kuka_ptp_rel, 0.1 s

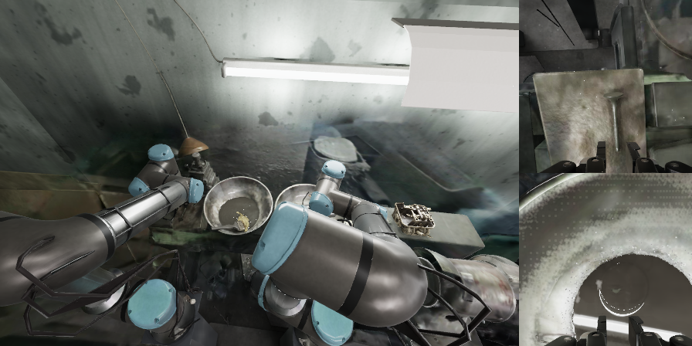R joints 67 -95 132 -127 -90 -33, 397 -276 31, 0 0 -100, -18 98 0, 23. L joints 81 -95 129 -124 -91 -3, 403 320 51, 1 -1 -100, 9 100 -1, 22. Camera -122 -42 847, 68 3 -73, 7 -100 2

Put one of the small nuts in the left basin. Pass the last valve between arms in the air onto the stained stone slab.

R: GRIP(23.8)
L: PTP_REL {A1 0.16, A2 0.21, A3 -0.26, A4 -0.84, A5 -1.14, A6 8.33}
L: GRIP(27.6)
